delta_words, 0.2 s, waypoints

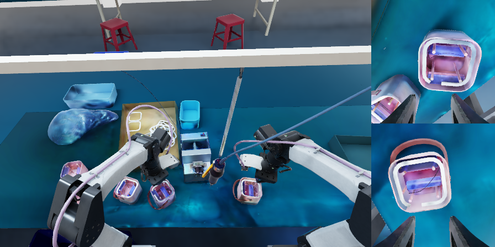R 264 712 370, -10 99 7, 31 -4 95, 32. L -137 714 367, 0 100 5, 64 4 -77, 32. Camera 854, -2 73 68, 100 3 0

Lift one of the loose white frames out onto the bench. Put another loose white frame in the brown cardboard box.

R left 16 down 16 near 9 tipnear 2 ccw 8 tipleft 1 close 1 L right 11 down 15 near 8 tipnear 3 cw 5 close 1
